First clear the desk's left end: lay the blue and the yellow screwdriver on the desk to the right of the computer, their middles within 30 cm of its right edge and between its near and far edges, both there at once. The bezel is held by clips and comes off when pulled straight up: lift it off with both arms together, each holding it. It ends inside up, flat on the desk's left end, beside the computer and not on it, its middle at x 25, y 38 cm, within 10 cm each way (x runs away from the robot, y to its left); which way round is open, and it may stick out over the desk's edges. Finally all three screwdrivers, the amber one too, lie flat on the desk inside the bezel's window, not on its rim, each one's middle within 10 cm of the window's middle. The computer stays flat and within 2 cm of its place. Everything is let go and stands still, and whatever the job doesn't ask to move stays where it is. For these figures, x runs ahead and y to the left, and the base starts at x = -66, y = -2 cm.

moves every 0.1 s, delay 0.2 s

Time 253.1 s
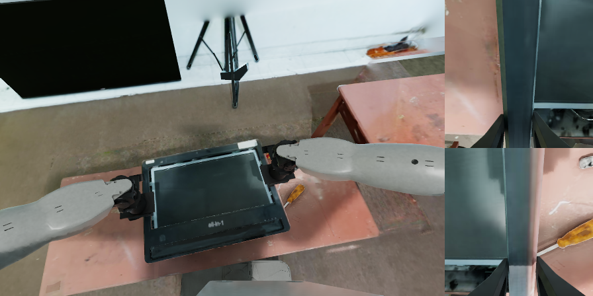C561 R543694323500600499598500521026e633595284 L433694295500600496598500522026e364586233 E500562

R500498504 L498496509e499497505
R500499502 L497495510
R500498503 L497495509
R500498503 L497496509
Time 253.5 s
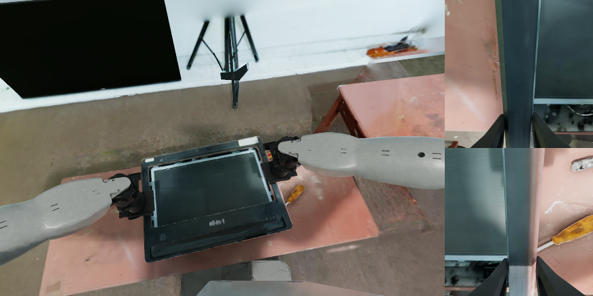C561 R544691324501600500598499522026e634590287 L434692295501600497598500522026e363584234 E500562

L498498507
L499499504
L500499503
L500500503
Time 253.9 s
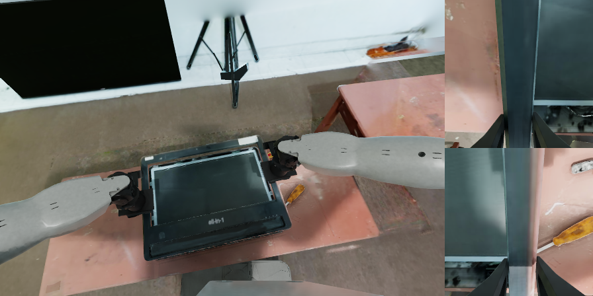C561 R543690325500600500598500521026e634590287 L434691297500600497598500521026e363584234 E500562

L499500502
hold
R501502499
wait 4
L500501501500500500521
L500501500500500500521
L500501500500500500519
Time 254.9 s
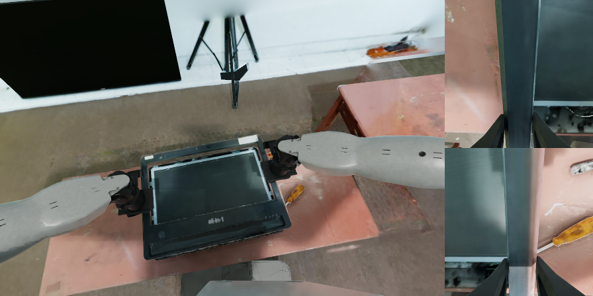C561 R543690325500600501598500521026e634590287 L433690297500600498598500521026e363584234 E500562

R496501499 L501503497
R495499501 L501503497
R496500501 L501503498
R497500500 L501503498
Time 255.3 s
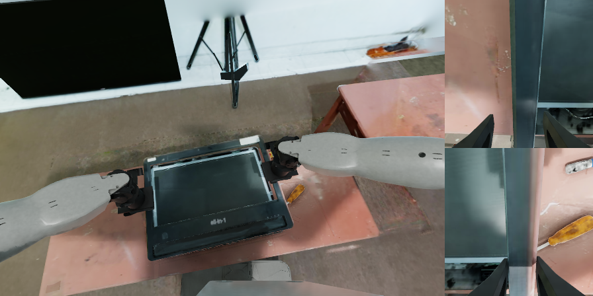C561 R545691325503600501598497521026e634590287 L433690298500600499598500522045e363584234 E500562

L501488498
L500473499
L485469501505506500531
L470473507511510500531
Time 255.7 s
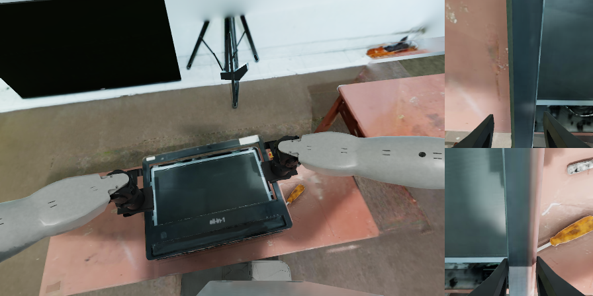C561 R544690325502600501598498521026e634590287 L434688297500600497598500522045e362582233 E500562

L455483500512513501518
L450489497512514501500
L450492495511514501500
L453495491510515501500
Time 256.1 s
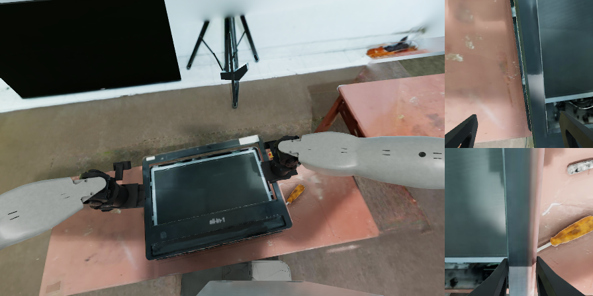C561 R544690325501600501598498521026e634590287 L424676301504599515600495505075e357569226 E500562

R496499499499500505490 L460494495511515500500
R492497498497500511490 L466492500511514498500
R491496497496500515490e514517475 L475489507512513496500
R495498496497501515490e516522470 L482488511512513495500
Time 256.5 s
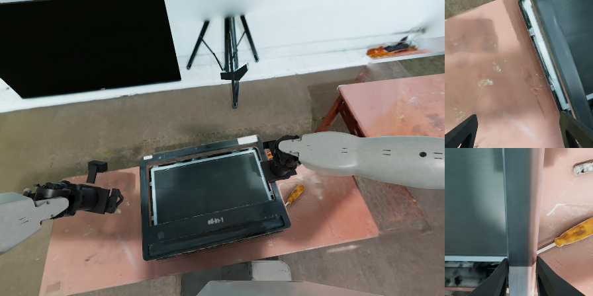C561 R542689325495600500598504522026e635591285 L410671303512594532598495480075e354553215 E500562

R491502489495501518490e515522469 L492487515511513494500
R491507481493500519490 L499485519511513493500
R492507484494500516490 L508483525511513491500
R490503492495501516490 L511479530511513490500
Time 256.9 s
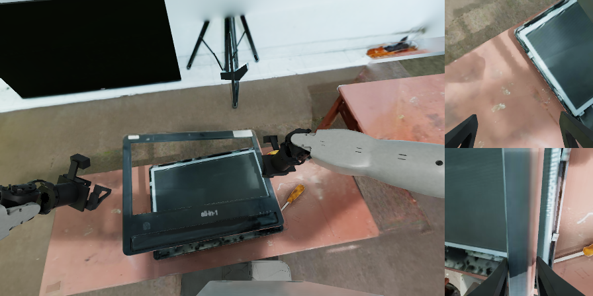C561 R536686325471596496593529521026e639595278 L405664309527585545591492460075e354546211 E500562

R485498497497501517490e503513485 L512478533512513490500
R484499495497501517490e502514485 L514477536513514490500
R484506488495501517490 L515477535513514490500
R484508485494501517490 L515477535512513490500
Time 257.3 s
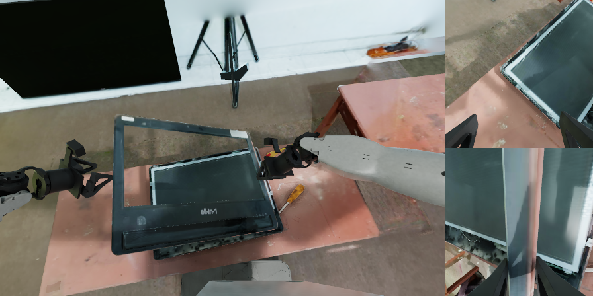C561 R530683324447585492583553518026e642598272 L410656320549572550579487441075e354548213 E500562

R484509487495501516490 L516477534512513490500
R480505490496501517490 L516477535513513490500
R478503493497501518490 L516477535513514489500
R477502492497502518490 L516477535512514489500
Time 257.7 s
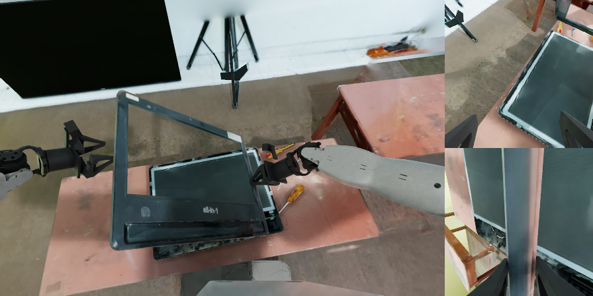C561 R523685319428568488567573513026e642603267 L415646332568554549564488424075e355555219 E500562

R478504490496502517490 L522478535512513489500
R478506489496501517490 L529478533512514488500
R477506489496500518490 L542481528510514487500
R477504491496501518490e483518501 L552483526509514487500
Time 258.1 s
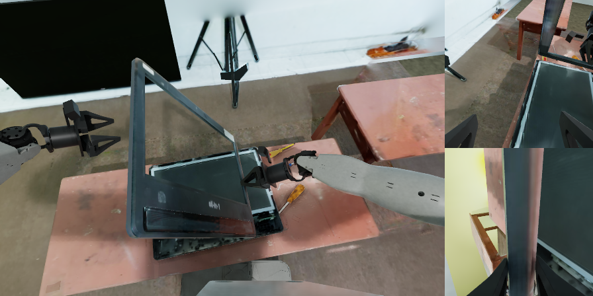C561 R513684317411543487543590508026e638609265 L424635346586532539543495410075e358568230 E500562

R477504491496501517490e482518501 L561486519506513487500e521545532
R477504492497501516490 L566487515505512487500e524546530
R479503494497501515490 L569496507502512487500e526545529
R480504492497501514490 L572510499500513489500e529544529
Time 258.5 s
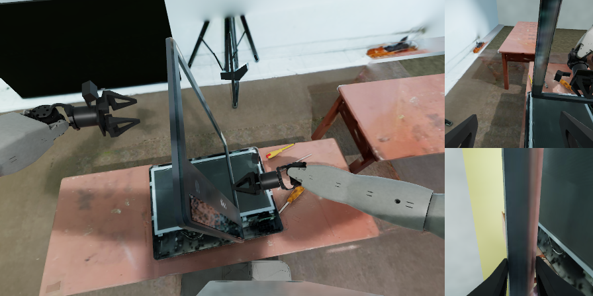C561 R506684314403521487521598504026e632615265 L440625356595515528528501404075e364580241 E500562

R484506492498500511490 L567509501500509491500
R487505493498500508490 L560503503500506493500
R493505495499500504490 L547502504500503497500
R497503498 L539503504499502499500
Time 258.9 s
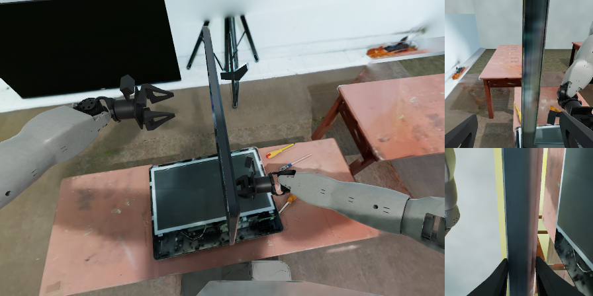C561 R499683312401501488501600500026e625622264 L469625357599500513513500401075e374594253 E500562

R499504498 L531499504
R500504498 L527498504
R499504498 L515500502e508511504
R499504499 L507500500e505508500
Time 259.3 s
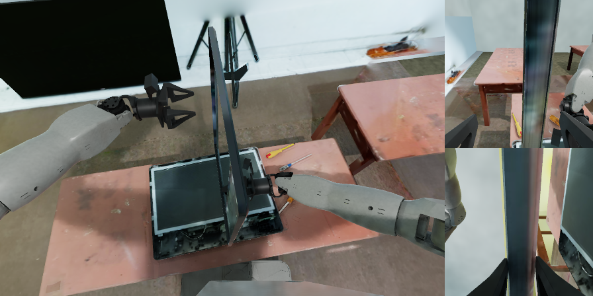C561 R498683312401499488499600500026e624623264 L479626359599500513513499401075e379599257 E500562

R499503499 L501502499
R500502499 L500509496
L500510495
L500507497
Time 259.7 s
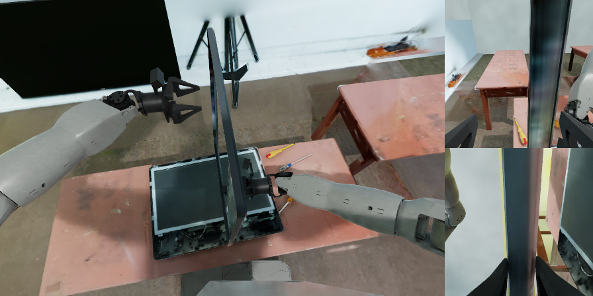C561 R498684312401499488499600500026e623623264 L483623361599499513513501401075e381601259 E500562

L500504499
hold
hold
hold
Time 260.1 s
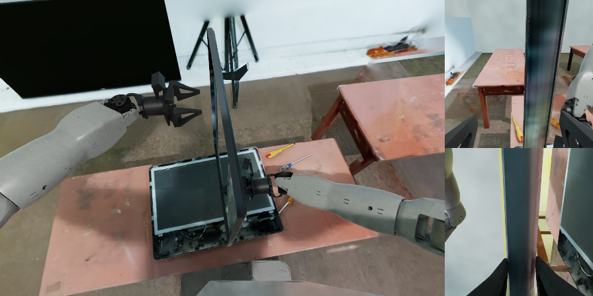C561 R498684312401499488499600500026e623623264 L483625360599500513513500401075e381601258 E500562

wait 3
L510501497500500500487
L520501493501500500487
L523500492501500500493
L523501491
L517502494
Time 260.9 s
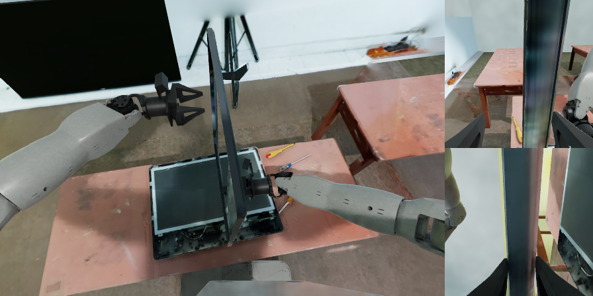C561 R498684312401499488499600500026e623623264 L486625359599500513513500401062e381601258 E500562

L513501495
L510501497
L509502497
L507502498
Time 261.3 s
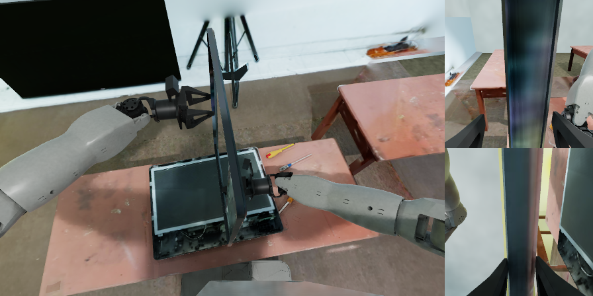C561 R498684312401499488499600500026e623623264 L492625357599500513513500401062e382603259 E500562

L506502498
L504501498500500500460
L503501499500500500460
L502502499500500500460
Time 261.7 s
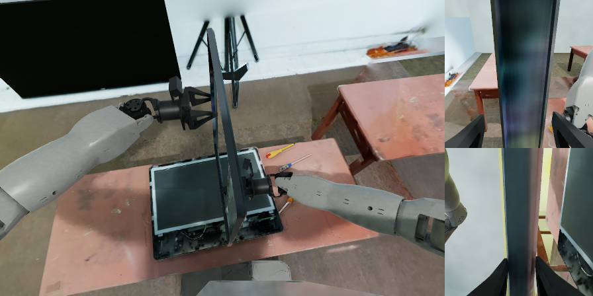C561 R498684312401499488499600500026e623623264 L494625356599500513513500401054e383603259 E500562

L501501501500500500464
L501501501500500500464
L501501501500500500464
hold
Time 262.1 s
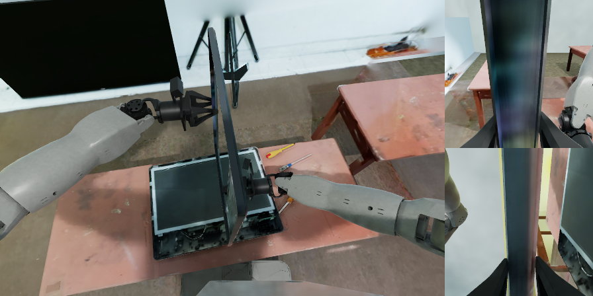C561 R498684312401499488499600500026e623623264 L495625355599500512512500401037e383603259 E500562

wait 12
R499501500500500499530
R499501500500500499530
R500501500500500500526
R502504502500501499507 L499498501
R502504501 L498497502
